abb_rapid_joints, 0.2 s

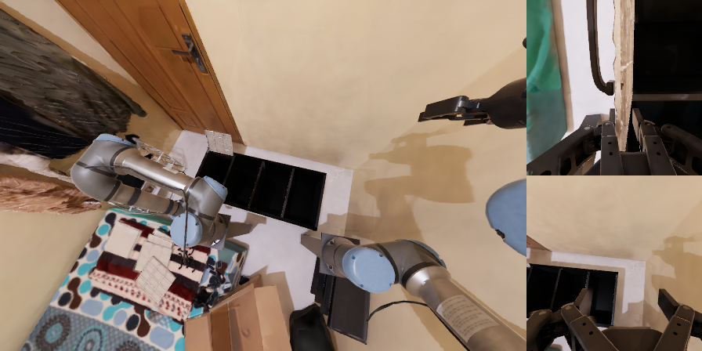R joints -73 -54 -111 -77 82 15, 374 -362 1275, 49 1 -87, -1 -100 -1, 88. L joints -12 -164 -132 24 92 -7, 193 593 513, -3 -2 -100, 99 -11 -3, 24. Camera 71 -20 1598, 31 15 -94, 18 -98 -10
T_ROB_R: MoveAbsJ [-72.7,-53.9,-111.3,-76.7,82.1,15.0], vmax, fine, tool0;
T_ROB_R: g_MoveTo 87.6;
T_ROB_L: MoveAbsJ [-12.3,-164.1,-132.0,24.5,91.6,-7.0], vmax, fine, tool0;
T_ROB_L: g_MoveTo 24.2;

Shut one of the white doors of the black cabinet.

T_ROB_L: MoveAbsJ [-16.7,-162.9,-131.1,22.9,93.6,-11.4], vmax, fine, tool0;
T_ROB_L: g_MoveTo 23.9;
